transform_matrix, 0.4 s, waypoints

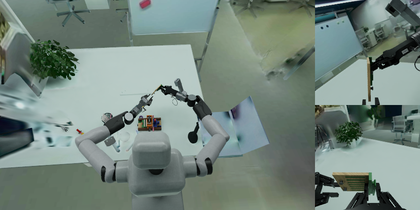R 639 -82 256, 60 79 -15, 77 -61 -16, 15. L 582 10 229, 77 -61 -16, -62 -69 -36, 19. Camera -170 4 1345, 51 -3 -86, -6 -100 0
right matrix: 0.215 0.774 0.596 0.639 0.018 -0.613 0.790 -0.082 0.976 -0.159 -0.146 0.256; gripper: 0.015
left matrix: -0.114 -0.623 0.774 0.582 -0.378 -0.694 -0.613 0.010 0.919 -0.362 -0.157 0.229; gripper: 0.019

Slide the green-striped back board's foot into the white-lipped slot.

right matrix: 0.215 0.773 0.596 0.640 0.019 -0.614 0.789 -0.082 0.976 -0.159 -0.147 0.257; gripper: 0.000
left matrix: -0.114 -0.623 0.774 0.606 -0.378 -0.693 -0.614 -0.007 0.919 -0.362 -0.157 0.225; gripper: 0.018
